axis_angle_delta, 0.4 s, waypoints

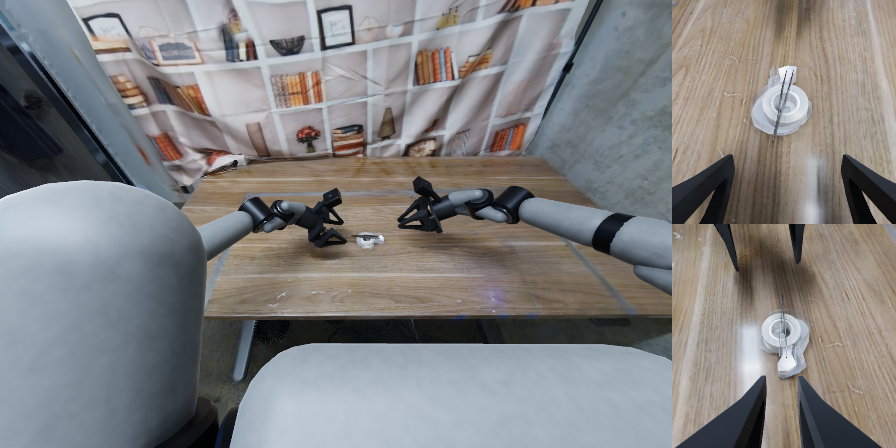R 526 -121 95, 9 82 -56, 100 -10 1, 20. L 522 47 62, 9 -81 -57, -99 -11 0, 71. Base. Camera 65 58 560, 70 1 -71, 0 -100 0

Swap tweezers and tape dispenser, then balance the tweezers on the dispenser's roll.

right gripper: 2.0
left position: 0.2 0.1 0.3; rotation: -0.44 -0.90 0.04 0.3; gripper: 7.2
base: 0.0 0.0 0.0
